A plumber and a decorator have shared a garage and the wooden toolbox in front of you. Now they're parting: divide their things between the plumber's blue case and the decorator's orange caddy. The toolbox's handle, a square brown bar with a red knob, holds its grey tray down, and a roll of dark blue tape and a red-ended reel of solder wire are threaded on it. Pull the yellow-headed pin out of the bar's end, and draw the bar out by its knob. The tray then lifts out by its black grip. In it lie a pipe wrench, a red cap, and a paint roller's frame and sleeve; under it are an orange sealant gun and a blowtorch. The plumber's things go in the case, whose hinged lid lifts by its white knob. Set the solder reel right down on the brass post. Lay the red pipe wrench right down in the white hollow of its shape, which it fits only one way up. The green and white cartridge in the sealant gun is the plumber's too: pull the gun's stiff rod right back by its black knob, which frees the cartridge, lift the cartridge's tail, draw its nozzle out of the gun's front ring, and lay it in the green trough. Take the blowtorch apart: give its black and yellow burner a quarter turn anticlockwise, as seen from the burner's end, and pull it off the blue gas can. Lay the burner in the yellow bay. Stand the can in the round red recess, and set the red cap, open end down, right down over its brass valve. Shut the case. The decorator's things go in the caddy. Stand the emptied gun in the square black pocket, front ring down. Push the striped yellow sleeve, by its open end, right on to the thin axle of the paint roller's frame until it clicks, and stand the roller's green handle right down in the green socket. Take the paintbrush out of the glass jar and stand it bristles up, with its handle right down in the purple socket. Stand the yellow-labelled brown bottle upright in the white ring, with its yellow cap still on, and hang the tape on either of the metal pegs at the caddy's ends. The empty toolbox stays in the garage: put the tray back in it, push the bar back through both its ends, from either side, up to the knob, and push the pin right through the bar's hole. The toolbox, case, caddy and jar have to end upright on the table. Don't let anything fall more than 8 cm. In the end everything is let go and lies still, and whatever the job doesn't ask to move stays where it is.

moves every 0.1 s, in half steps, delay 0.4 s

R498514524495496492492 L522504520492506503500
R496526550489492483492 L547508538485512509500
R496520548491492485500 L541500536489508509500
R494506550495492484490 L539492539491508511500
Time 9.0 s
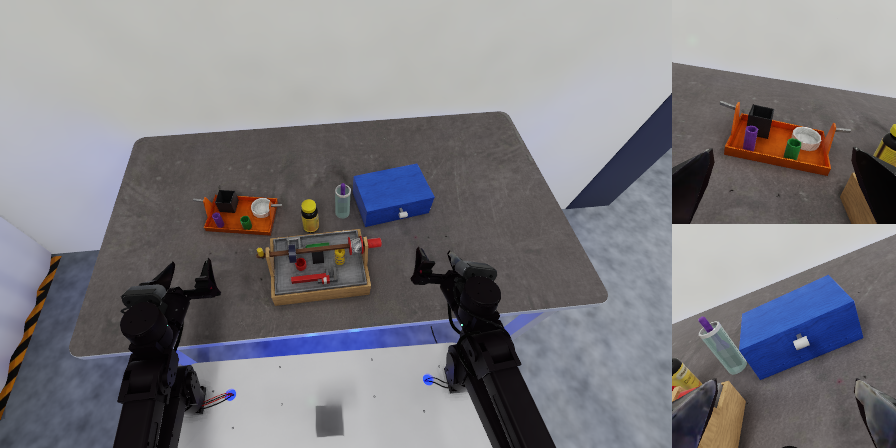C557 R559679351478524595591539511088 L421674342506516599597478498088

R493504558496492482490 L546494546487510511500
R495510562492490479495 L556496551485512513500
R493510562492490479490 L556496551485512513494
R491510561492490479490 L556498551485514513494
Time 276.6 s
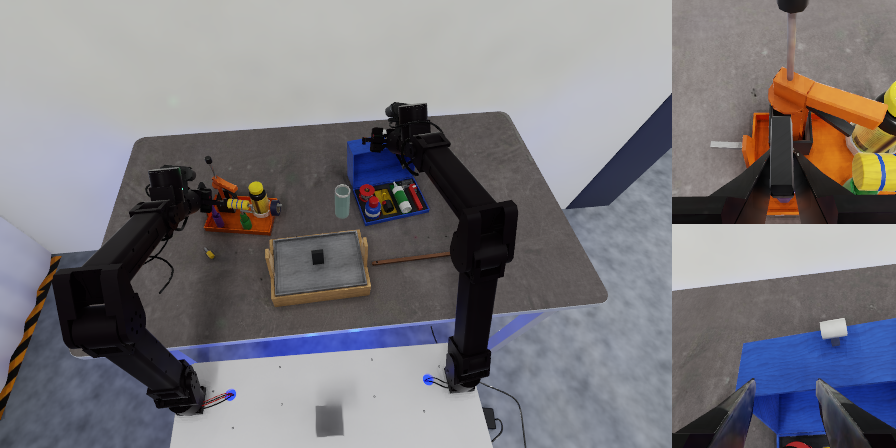C557 R531669432465559573593528522040 L415685397507567574600499491013

R513518513507502489500
R515520515507502489500
R515520513509502489500
R515520513509500489500
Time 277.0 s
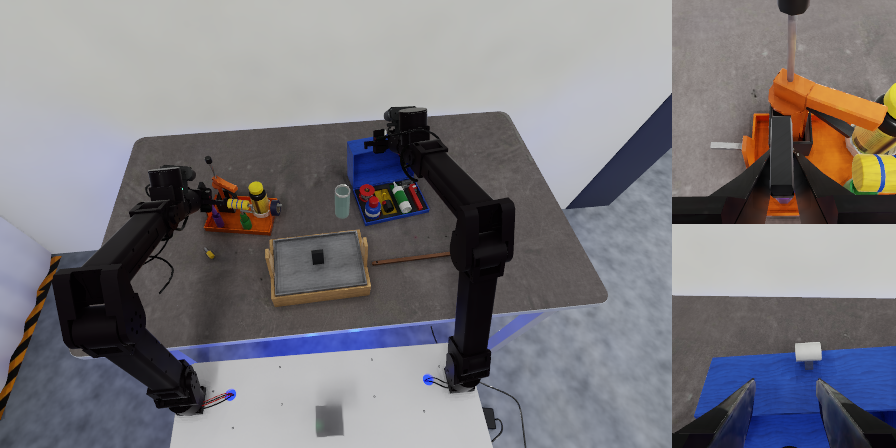C557 R535670437472552580596512525040 L415685397507567574600499492013

R513518513507500489500
R509514509505502492500
R506516504
R504516502
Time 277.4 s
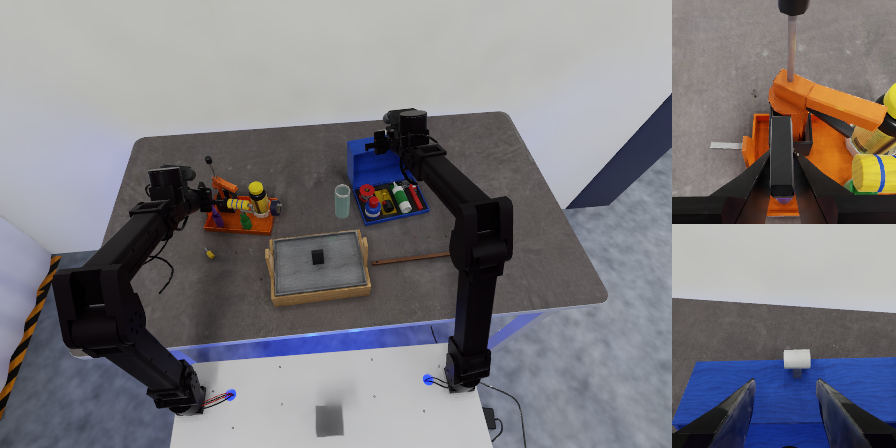C557 R536672439475548584596504526040 L415685397507567574600499492012

R502514500
R502514500
R502516500
R502512500
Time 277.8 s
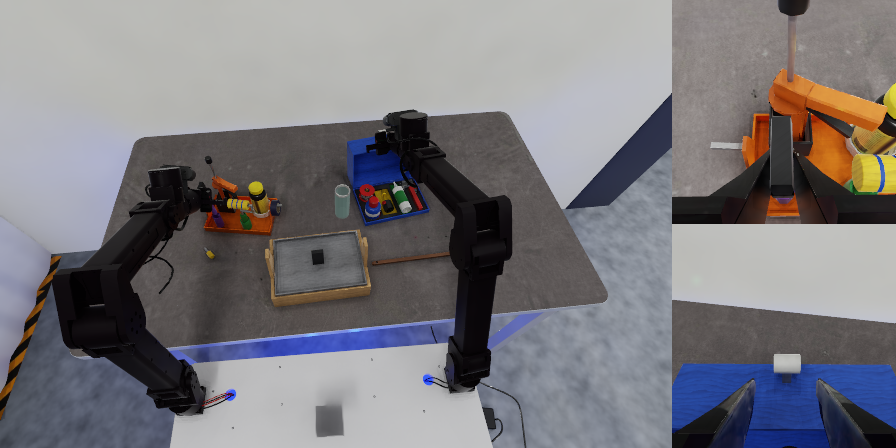C557 R538672441477546586597500526040 L415685397507567574600499492012

R502508500
hold
hold
hold
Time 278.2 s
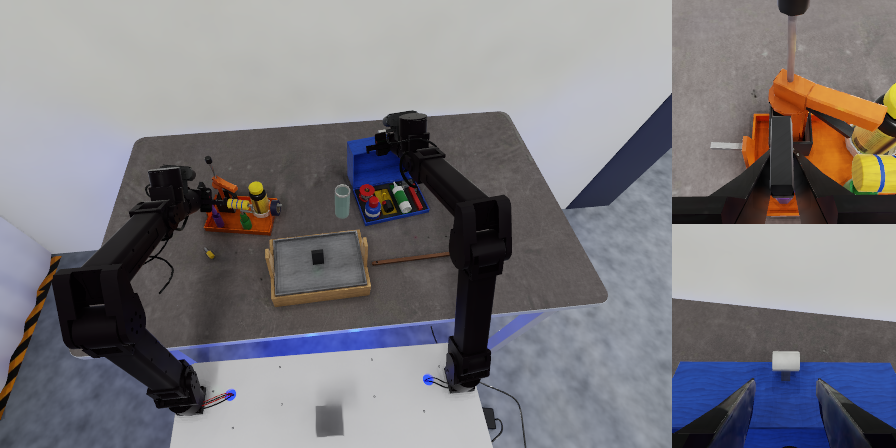C557 R538673441478547586597500525040 L415685397507567574600499492012

R496510520 L500512502
R491520537 L500524502500500502490
R488524545 L500534500
R489518541 L500536500
R492508525 L500524502
R493506517 L500524502
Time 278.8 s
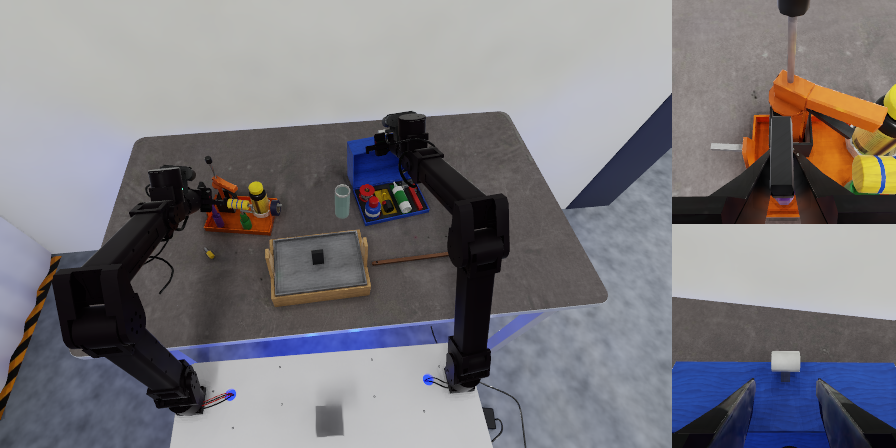C557 R537675443478547585597500525040 L415686398507567574600499492012

R493502515 L500530500
R493502511 L500526500
R496500504 L500520500
R496496500 L500520500
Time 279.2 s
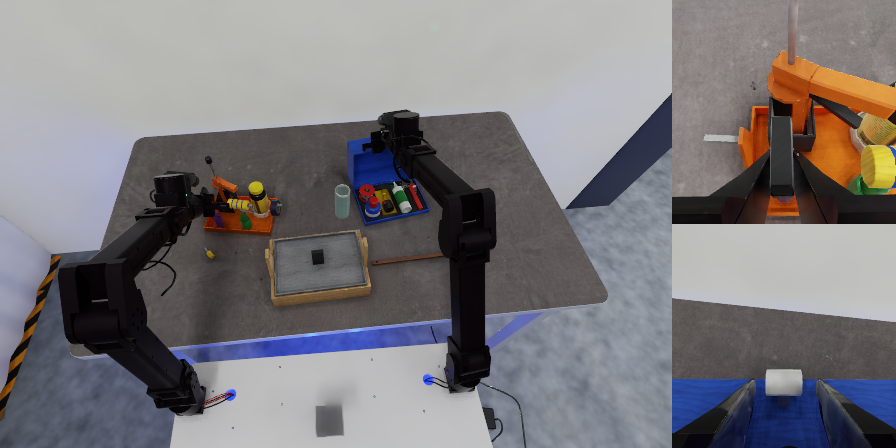C557 R536679449478547585597499525040 L415691398506567574600500492012

R498496500 L500524500
R498496500 L500520500
R496494500 L500518500
R498496500 L500520500
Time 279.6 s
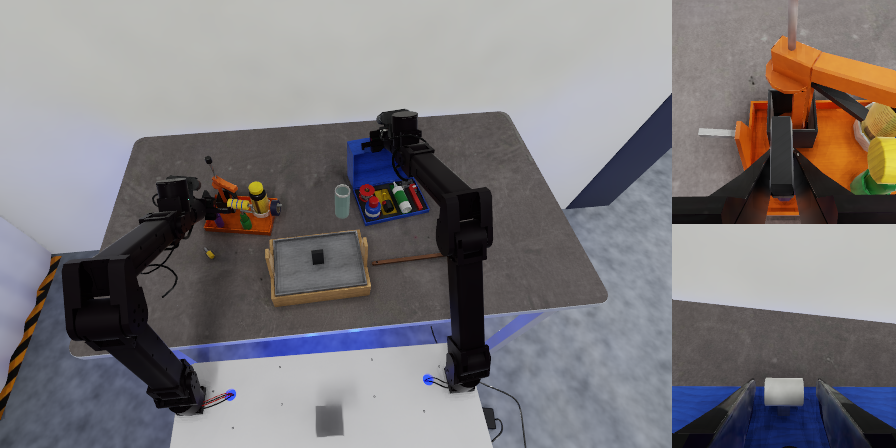C557 R535680451478547585597499525040 L415694397506567574600500492012

R498496500 L500520500
R500498500500500500460 L500518500
R500498500500500500460 L500512498
R500498500500500500474 L500508498
